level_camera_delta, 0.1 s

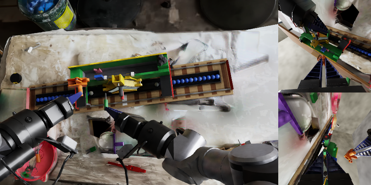R -235 796 173, -84 31 45, -38 -92 -6, 11. L -292 685 194, 41 70 58, -82 56 -10, 11. Camera 855, -16 95 27, 99 17 0

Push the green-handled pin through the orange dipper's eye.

R498499500500499500489 L500549500496504516489
